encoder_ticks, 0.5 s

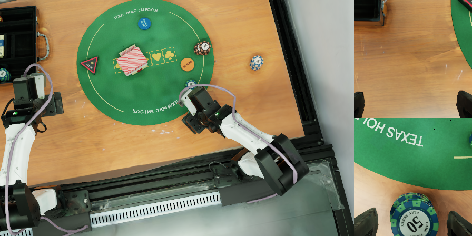R joints 29 68 26 -23 -3 -7, 213 -180 37, 33 25 -91, 59 -81 0, 59. L joints -4 75 52 -37 0 0, 320 284 128, 48 -3 -88, -6 -100 0, 81. Camera -138 -54 1417, 25 -5 -97, -18 -98 0
2373,2825,2349,1787,2017,1968,59,2004,2905,2635,1627,2044,2044,81

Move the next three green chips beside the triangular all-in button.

2371,2823,2360,1770,2017,1967,26,2004,2905,2635,1627,2044,2044,82
